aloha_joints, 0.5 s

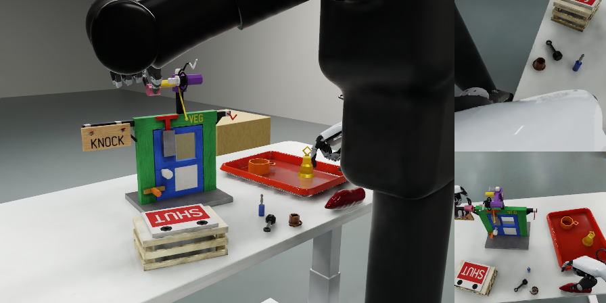R joints 53 -54 -25 114 -84 -31 -10, 236 -125 106, -20 74 -65, 96 27 1, 55, tips -28 96 193, -35 176 214, -42 112 160, -63 117 152, -84 123 145. L joints -41 41 -65 -98 83 -42 32, 456 207 293, -4 -52 -85, 99 -12 2, 23, tips 22 120 188, 24 180 198, 32 129 148, 54 134 141, 75 138 136. Camera -334 658 391, 74 -62 -25, -64 -77 0
[-0.707, 0.717, -1.127, -1.715, 1.453, -0.741, 0.563, 0.25, 0.022, 0.120, 0.188, 0.024, 0.180, 0.198, 0.032, 0.129, 0.148, 0.054, 0.134, 0.141, 0.075, 0.138, 0.136, 0.918, -0.943, -0.432, 1.989, -1.463, -0.549, -0.175, 0.59, -0.028, 0.096, 0.193, -0.035, 0.176, 0.214, -0.042, 0.112, 0.160, -0.063, 0.117, 0.152, -0.084, 0.123, 0.145]

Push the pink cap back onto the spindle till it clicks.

[-0.769, 0.695, -1.080, -1.744, 1.412, -0.710, 0.647, 0.00, 0.022, 0.120, 0.188, 0.024, 0.180, 0.198, 0.032, 0.129, 0.148, 0.054, 0.134, 0.141, 0.075, 0.138, 0.136, 0.918, -0.943, -0.432, 1.989, -1.463, -0.549, -0.175, 0.64, -0.028, 0.097, 0.193, -0.035, 0.176, 0.214, -0.042, 0.112, 0.160, -0.063, 0.117, 0.152, -0.084, 0.123, 0.145]
